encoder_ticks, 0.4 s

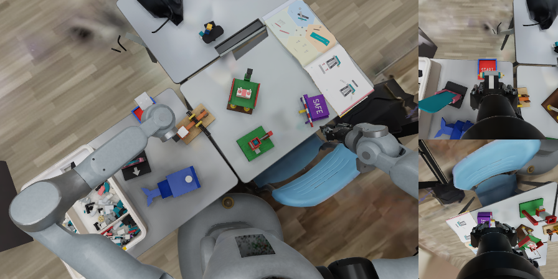R joints 93 21 -151 120 -63 26 -23, 411 -349 146, 39 7 -92, -17 99 0, 23. L joints 152 41 -102 -99 -157 0 -70, 503 252 95, 22 14 -97, 53 -85 0, 51. Camera 257 85 1165, 14 -2 -99, -10 -100 0
3103,2288,330,3415,1334,2342,1786,23,3773,2512,883,921,257,2053,1254,51

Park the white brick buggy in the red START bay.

3106,2287,331,3415,1334,2344,1785,23,3791,2520,890,1012,270,2114,1302,11
